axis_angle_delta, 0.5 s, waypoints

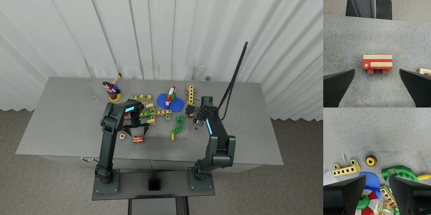R 327 -289 189, 32 1 -95, -82 50 -28, 41. L 269 114 55, -49 -2 -87, -2 100 0, 85. Camera -93 -45 1137, 46 -1 -89, -3 -100 -1

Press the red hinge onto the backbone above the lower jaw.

right rotation: -0.92 0.38 -0.05 0.4; gripper: 4.0
left position: -1.4 0.0 -2.2; rotation: 0.20 0.00 0.98 0.4; gripper: 8.6
